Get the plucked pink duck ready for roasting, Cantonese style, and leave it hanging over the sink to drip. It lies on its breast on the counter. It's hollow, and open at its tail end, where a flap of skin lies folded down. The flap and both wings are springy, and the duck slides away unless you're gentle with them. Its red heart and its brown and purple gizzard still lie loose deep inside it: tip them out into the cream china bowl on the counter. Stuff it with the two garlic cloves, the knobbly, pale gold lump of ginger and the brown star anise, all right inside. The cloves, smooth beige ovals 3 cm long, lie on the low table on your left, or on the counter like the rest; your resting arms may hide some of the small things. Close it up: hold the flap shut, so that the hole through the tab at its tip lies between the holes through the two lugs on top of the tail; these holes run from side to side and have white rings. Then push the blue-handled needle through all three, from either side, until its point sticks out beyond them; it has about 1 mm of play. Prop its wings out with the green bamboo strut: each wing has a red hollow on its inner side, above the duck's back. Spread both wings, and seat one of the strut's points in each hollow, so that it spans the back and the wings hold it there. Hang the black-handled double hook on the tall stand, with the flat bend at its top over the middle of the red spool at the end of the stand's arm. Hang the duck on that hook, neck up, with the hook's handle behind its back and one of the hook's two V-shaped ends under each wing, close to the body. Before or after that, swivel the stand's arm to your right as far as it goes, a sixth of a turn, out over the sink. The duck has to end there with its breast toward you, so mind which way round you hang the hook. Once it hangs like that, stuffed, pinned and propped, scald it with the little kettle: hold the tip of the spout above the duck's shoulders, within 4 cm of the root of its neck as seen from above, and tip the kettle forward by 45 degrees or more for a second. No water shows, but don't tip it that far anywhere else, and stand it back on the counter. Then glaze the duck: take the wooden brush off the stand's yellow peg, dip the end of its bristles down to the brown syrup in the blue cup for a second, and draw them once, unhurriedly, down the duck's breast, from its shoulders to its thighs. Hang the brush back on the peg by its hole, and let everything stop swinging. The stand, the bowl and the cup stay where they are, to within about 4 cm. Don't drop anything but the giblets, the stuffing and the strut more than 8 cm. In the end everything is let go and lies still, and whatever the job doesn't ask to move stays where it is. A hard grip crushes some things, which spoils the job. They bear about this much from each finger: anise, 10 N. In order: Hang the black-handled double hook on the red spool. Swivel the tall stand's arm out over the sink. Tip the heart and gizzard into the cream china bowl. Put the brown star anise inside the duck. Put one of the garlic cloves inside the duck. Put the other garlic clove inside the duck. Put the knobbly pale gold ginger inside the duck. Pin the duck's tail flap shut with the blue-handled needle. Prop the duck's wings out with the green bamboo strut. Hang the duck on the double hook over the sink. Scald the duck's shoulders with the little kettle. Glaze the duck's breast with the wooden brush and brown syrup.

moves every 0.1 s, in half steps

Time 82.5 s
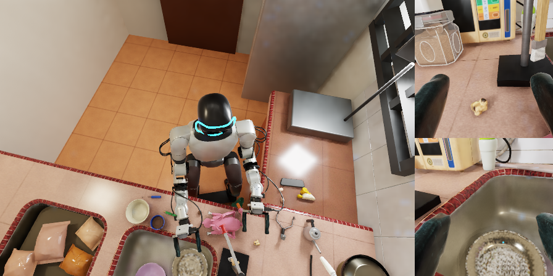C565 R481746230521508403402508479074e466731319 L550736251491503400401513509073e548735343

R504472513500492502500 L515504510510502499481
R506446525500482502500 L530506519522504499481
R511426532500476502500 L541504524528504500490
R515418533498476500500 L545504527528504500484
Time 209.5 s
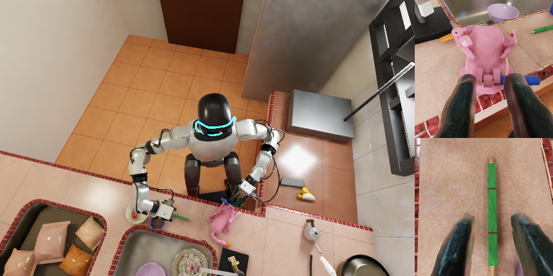C565 R461751269562576480469501405030e429701320 L529739281443542429422500562024e574719354

R517524494
R524534491500498502493
R524538491500498502493
R515526496
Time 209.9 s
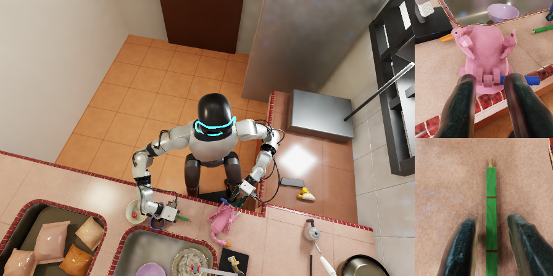C565 R465756268562576480469500405024e431704318 L529739281443542429422500562024e574719354

R506514501
R502504500500498502477
R504504503500498500477
R504502503502498500491
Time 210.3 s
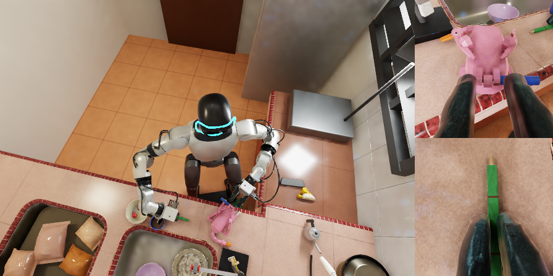C565 R465757267562576480469499405006e431705318 L529739281443542429422500562024e574719354

R504502503
R504504503
R502504502
R502458502502490500496
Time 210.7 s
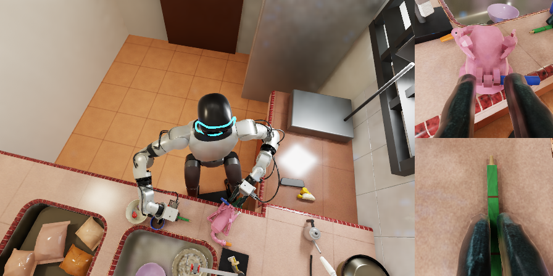C565 R465756267562577481471500404006e431704318 L529739281443542429422500562024e574719354

R501412504500480500496
R523384497498484498496
R544380490497494493496
R565416487497514491496
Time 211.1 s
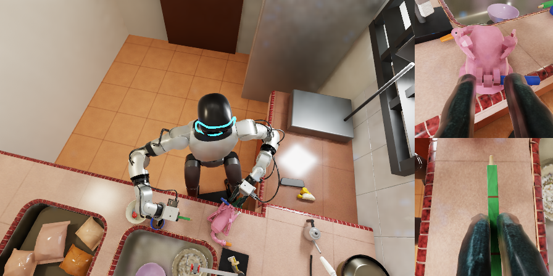C565 R468740267562577485478499402006e430697316 L529739281443542429422500562024e574719354

R573450485499528492496
R561474487499528494496
R563482483497530493496
R568488480497536493496
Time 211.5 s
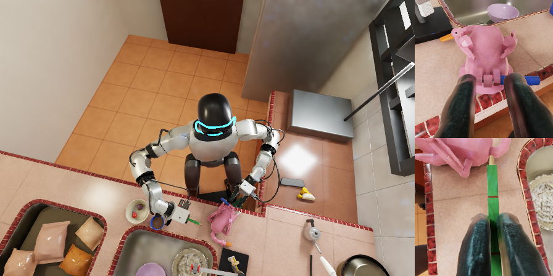C565 R481735264561574473460499408006e432698313 L529739281443542429422500562024e574719354

R553488486497526495496
R549490485498528498496
R558490478495536495496
R550490487497526495496
